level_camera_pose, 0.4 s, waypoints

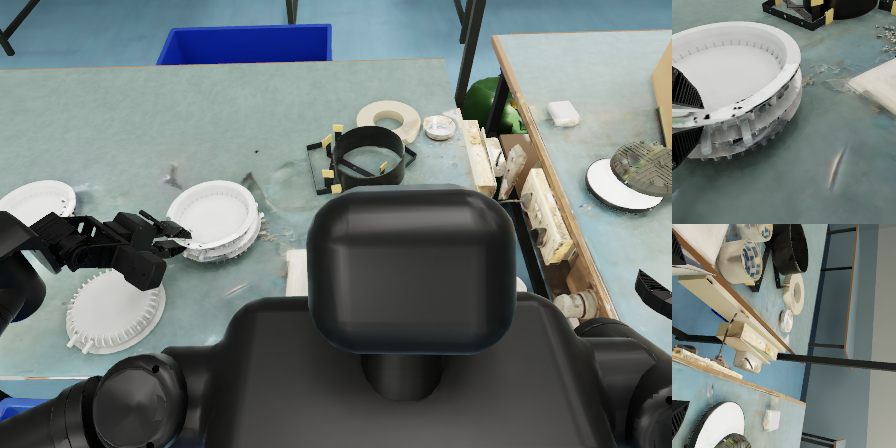R 478 625 422, -37 28 88, 91 -4 40, 94. L -317 711 543, 41 72 56, -43 69 -59, 13. Camera 769, -2 78 63, 100 3 0
R620656356463528588591496540094 L421678386541572556457569441013

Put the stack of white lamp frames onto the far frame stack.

L421679386540573556457569441000
